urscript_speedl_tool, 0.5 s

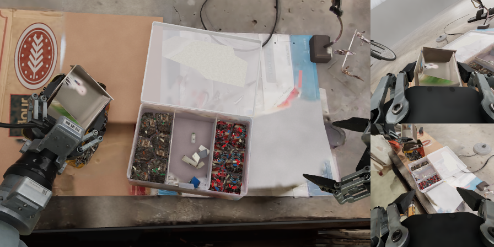R 257 623 179, -55 74 37, 56 0 83, 101. L -121 665 282, 31 28 91, 80 44 -41, 82. Camera 849, 7 94 33, 100 -8 0

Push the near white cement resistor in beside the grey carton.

speedl(in_tool([0.000, 0.000, 0.000, 0.00, 0.00, 0.00]), a=5) # right
rq_move(1) # right
speedl(in_tool([-0.035, -0.036, 0.003, -0.02, 0.06, -0.68]), a=5) # left
rq_move(63) # left
